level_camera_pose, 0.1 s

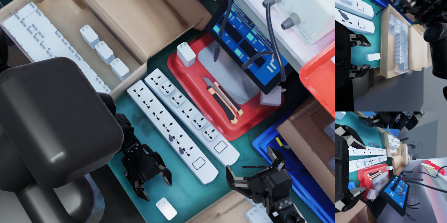R 193 1032 179, -38 38 85, 91 0 40, 107. L -28 1088 99, 40 68 -61, -83 -1 -56, 59. Camera 1200, 0 96 27, 100 0 0
R548758295462538585591500540107 L493772275540568439417499444059

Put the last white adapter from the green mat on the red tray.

R548758295463538585592500540107 L494773272540568439417500445060
